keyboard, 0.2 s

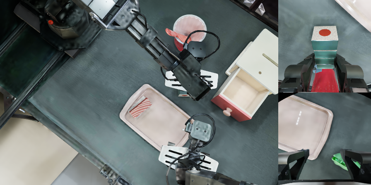R 139 804 -19, 9 96 28, 95 0 -30, 64. L 156 831 218, 4 91 42, -100 2 5, 37. Camera 865, 1 98 20, 100 -1 0

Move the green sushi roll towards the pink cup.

R> d1 L> d1 r1 x37
